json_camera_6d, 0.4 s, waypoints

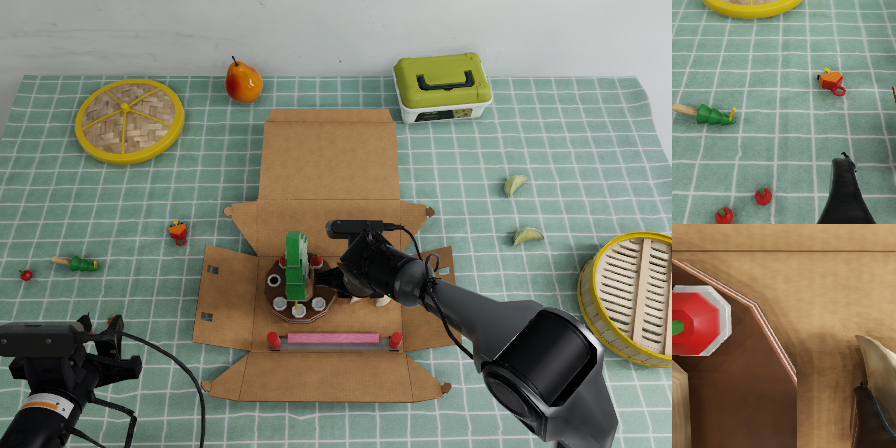R 40 107 884, 0 28 96, 100 0 0, 24. L -304 131 664, 0 -51 86, 100 0 1, 35. Camera 851, 0 -47 -88
{"right": {"position": [0.040, 0.107, 0.884], "rotation": [0.002, -0.959, 0.285, 1.000, 0.002, 0.000], "gripper": 0.024}, "left": {"position": [-0.304, 0.131, 0.664], "rotation": [0.005, -0.863, -0.506, 1.000, 0.002, 0.006], "gripper": 0.035}}

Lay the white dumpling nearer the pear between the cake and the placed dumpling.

{"right": {"position": [0.040, 0.108, 0.885], "rotation": [-0.001, -0.958, 0.287, 1.000, -0.001, 0.001], "gripper": 0.021}, "left": {"position": [-0.304, 0.131, 0.664], "rotation": [0.006, -0.863, -0.505, 1.000, 0.003, 0.007], "gripper": 0.036}}
